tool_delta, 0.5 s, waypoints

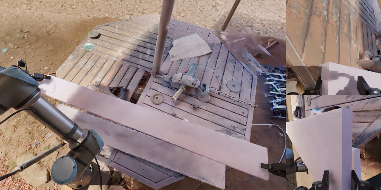R 585 841 77, -81 53 26, 50 85 -19, 35. L -652 896 641, 77 58 26, 64 -73 -26, 55. Camera 1010, 0 87 50, 100 0 0

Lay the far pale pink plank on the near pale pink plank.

R421555527502499499485 L393485470503502501482
